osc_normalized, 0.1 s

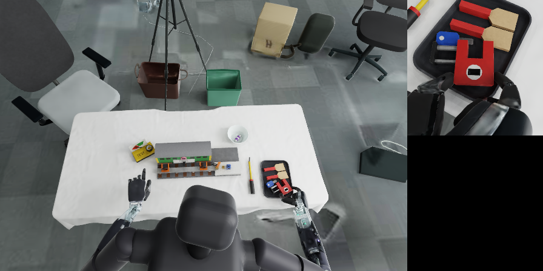R 311 -432 30, 52 34 -78, 56 -83 1, 55, tips 18 4 126, 21 86 147, 6 39 86, -11 34 83, -29 33 81. L 296 264 161, 83 13 -55, 52 20 83, 56, tips -35 -3 127, -37 80 145, -11 34 85, 6 36 82, 22 39 80. Camera -10 -12 1197, 46 2 -89, 7 -100 2

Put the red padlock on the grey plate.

[0.001, 0.002, -0.013, 0.002, -0.006, 0.012, 0.82, 0.000, 0.000, 0.000, 0.000, 0.000, 0.000, 0.000, 0.000, 0.000, 0.000, 0.000, 0.000, 0.000, 0.000, 0.000, 0.000, 0.000, 0.000, 0.000, 0.000, 0.000, -0.23, 0.000, 0.000, 0.000, 0.000, 0.000, 0.000, 0.000, 0.000, 0.000, 0.000, 0.000, 0.000, 0.000, 0.000, 0.000]
